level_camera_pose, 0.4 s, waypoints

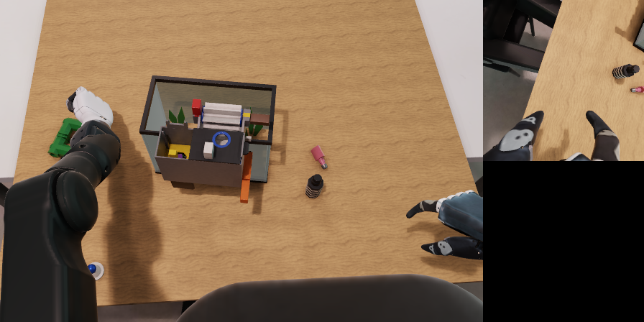R 284 697 227, -41 91 2, -35 -18 92, 45, tips 11 88 175, 12 148 182, -3 97 122, -22 100 124, -41 101 123. L -345 836 519, -66 73 17, 25 0 97, 34, tips -10 94 175, -10 145 186, 4 98 123, 23 100 124, 41 103 123. Camera 886, 0 89 45, 100 0 0
R571674307459591502465482592045t500500500i500500500m500500500r500500500l500500500 L414709380434573517525500597034t500500500i500500500m500500500r500500500l500500500

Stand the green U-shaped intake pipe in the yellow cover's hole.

R571674307459591502465482592050i500499500 L411715380434573517525500597040
